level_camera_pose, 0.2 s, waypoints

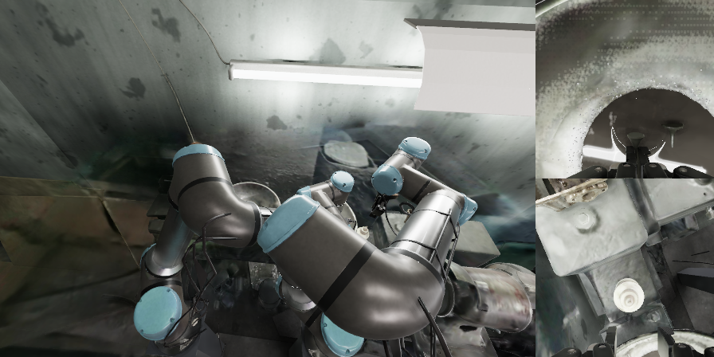R 427 684 483, 0 100 -1, -48 0 -88, 40. L 266 837 495, 0 100 0, -99 0 -11, 5. Camera 847, 2 73 69, 100 -2 0
R607671371500600499452500412040 L566709374500600500401500489005

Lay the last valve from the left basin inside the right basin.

R607671371500600500452500412040 L567716374500600500401500489022
